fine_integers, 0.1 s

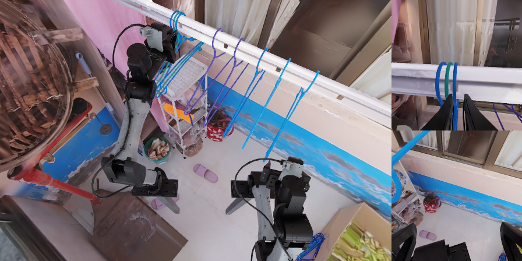R 25 -277 1312, 84 -28 -47, -27 -96 9, 98. L 413 116 1558, 88 -45 15, -46 -89 2, 14. Camera -199 15 2034, 45 3 -89, 2 -100 -2
2515,-27712,131213,25022,-2744,14792,9807,41266,11635,155766,17924,-4167,20729,1433

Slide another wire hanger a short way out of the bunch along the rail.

2514,-27715,131212,25026,-2735,14792,9820,41637,11677,156166,17751,-4340,20722,1417
